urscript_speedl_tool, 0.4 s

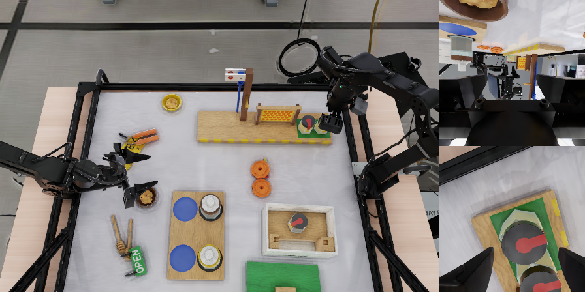R 345 898 523, 1 100 0, -35 0 -94, 52. L -191 897 344, 90 31 31, -34 6 94, 80. Camera 1000, 1 90 43, 100 -1 0

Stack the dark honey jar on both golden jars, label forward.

speedl(in_tool([-0.030, 0.032, -0.004, 0.00, 0.00, -0.24]), a=5) # right
rq_move(88) # right
speedl(in_tool([0.000, 0.000, 0.000, 0.00, 0.00, 0.00]), a=5) # left
rq_move(0) # left
